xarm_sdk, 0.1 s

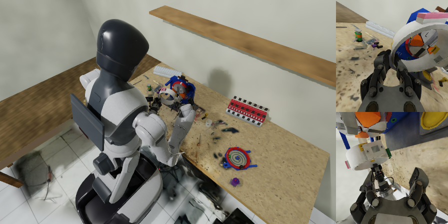R 434 -52 147, 38 68 -63, -10 -64 -76, 100. L 413 129 130, 90 43 2, 38 -84 39, 8. Camera -269 -590 1164, 47 43 -77, 67 -74 0
right.set_servo_cartesian([433.8, -52.1, 147.5, -129.4, -10.1, -20.9])
right.set_gripper_position(702)
left.set_servo_cartesian([413.4, 129.1, 130.3, 86.5, -67.0, 118.4])
left.set_gripper_position(55)

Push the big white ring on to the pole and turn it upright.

right.set_servo_cartesian([433.7, -52.0, 147.6, -129.5, -10.1, -20.8])
right.set_gripper_position(706)
left.set_servo_cartesian([433.9, 111.9, 136.5, 84.1, -68.8, 114.8])
left.set_gripper_position(0)
